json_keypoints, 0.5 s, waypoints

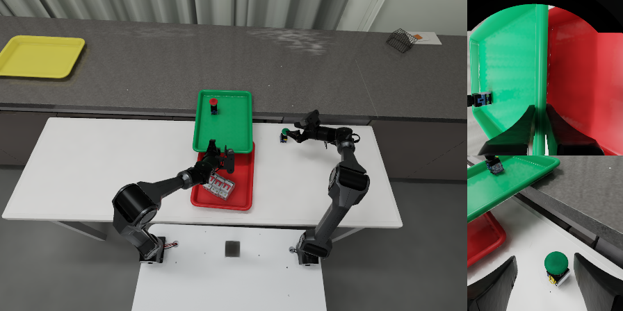R 481 -264 129, 51 69 -52, 74 -66 -13, 62. L 367 60 117, 76 -21 -62, -63 1 -78, 12. Camera -140 9 1001, 48 -1 -87, 1 -100 2
{"right": {"points": [419.7, -346.7, 191.6, 450.6, -237.7, 134.8, 511.4, -291.2, 123.9]}, "left": {"points": [276.6, 85.9, 191.0, 357.4, 60.5, 104.5, 377.4, 60.2, 129.2]}}

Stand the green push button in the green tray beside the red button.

{"right": {"points": [422.2, -357.6, 180.5, 451.0, -252.4, 115.8, 515.0, -303.1, 113.5]}, "left": {"points": [278.0, 90.6, 190.1, 364.4, 71.4, 108.4, 376.8, 71.1, 124.1]}}
